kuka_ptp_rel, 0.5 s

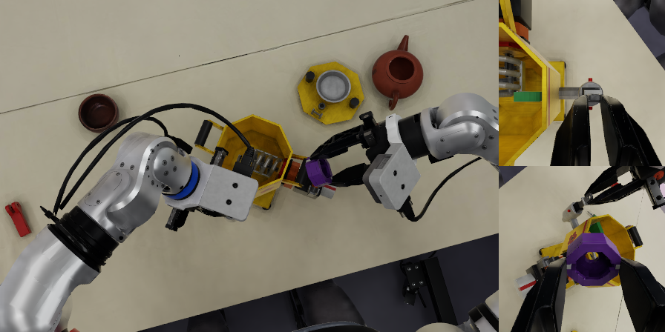R joints -113 -82 128 5 50 -55 45, 251 -91 195, -1 84 -53, 72 38 58, 38. L joints -96 58 -79 -4 -38 16 -77, 239 42 141, -28 -41 -87, -84 55 1, 9. Camera 139 34 833, 21 -5 -98, -22 -97 0

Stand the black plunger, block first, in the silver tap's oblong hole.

R: GRIP(0.0)
L: PTP_REL {A1 -0.31, A2 -0.30, A3 -4.71, A4 0.47, A5 -0.74, A6 -2.86, A7 3.59}
L: GRIP(0.0)
